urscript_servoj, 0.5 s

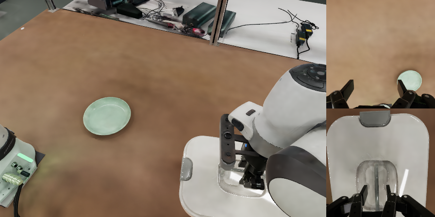R joints 46 -30 16 -161 11 131 -49, 166 -225 188, 0 0 -100, 97 22 0, 43. L joints -3 1 1 -95 0 92 2, 551 528 416, -7 -1 -100, -4 -100 2, 88. Camera -102 -99 733, 57 22 -79, 36 -93 0
servoj([0.8063, -0.5163, 0.2719, -2.8046, 0.1872, 2.2845, -0.8590]) # right
rq_move(131) # right
servoj([-0.0595, 0.0228, 0.0225, -1.6536, 0.0067, 1.5989, 0.0301]) # left
rq_move(0) # left

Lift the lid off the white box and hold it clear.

servoj([0.8036, -0.5158, 0.2727, -2.8013, 0.1879, 2.2827, -0.8522]) # right
rq_move(255) # right
servoj([-0.0877, -0.0463, -0.0139, -1.7617, -0.0048, 1.6408, -0.0466]) # left
